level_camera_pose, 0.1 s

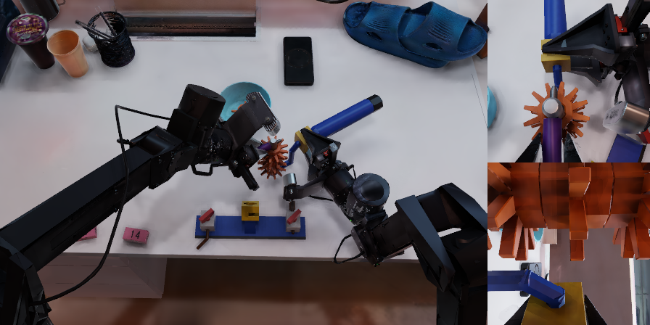R 103 749 438, -52 0 85, -2 -100 -1, 34. L 10 691 382, 64 69 33, 46 0 -89, 13. Camera 843, -2 89 46, 100 3 0
R526687359448500585498400499034 L503673346564569533546500411013

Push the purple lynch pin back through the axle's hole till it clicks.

R528688361452501588499400501023 L499673344563571533547499412000
